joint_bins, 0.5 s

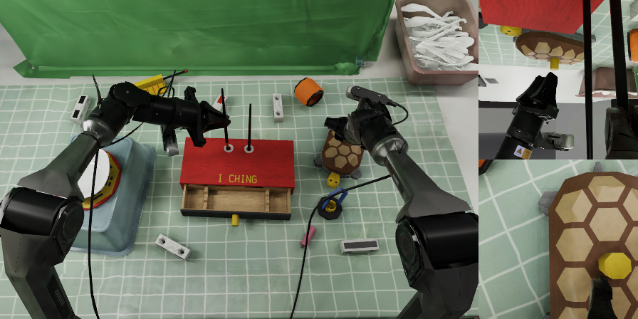R joints 7 108 -79 -16 43 39, 451 -282 103, 40 -14 -91, -37 -93 -1, 38. L joints -13 115 -93 -62 60 -91, 438 27 179, 17 -80 -57, 97 23 -3, 5. Camera 6 -30 848, 45 2 -89, 2 -100 -2

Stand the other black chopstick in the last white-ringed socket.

128 128 128 128 128 128 99 127 129 133 125 124 134 0
